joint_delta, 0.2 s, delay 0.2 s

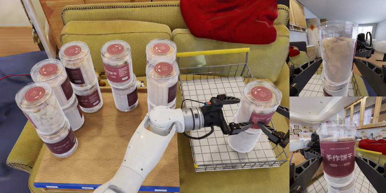R joints -93 -45 117 -71 40 2 78, 476 -376 304, 70 71 0, 71 -70 0, 87. L joints 54 -103 -65 -56 -5 5 -53, 499 -309 298, 14 -99 -2, -99 -14 0, 87. Camera 4 -1 966, 65 4 -76, 1 -100 -4

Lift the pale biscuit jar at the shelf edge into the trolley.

R506512449556531438511499 L486512536558455440503499
